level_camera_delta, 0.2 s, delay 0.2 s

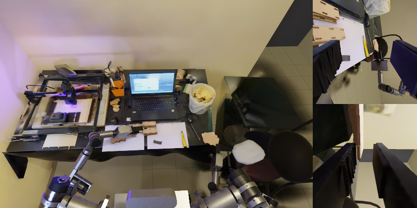R 447 1243 476, 25 2 97, 0 -100 2, 20. L -108 1102 539, 86 39 33, 44 -89 -13, 60. Camera 1263, 1 83 56, 100 -1 0

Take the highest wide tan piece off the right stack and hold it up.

R501500505499500499499 L500500500500500500500
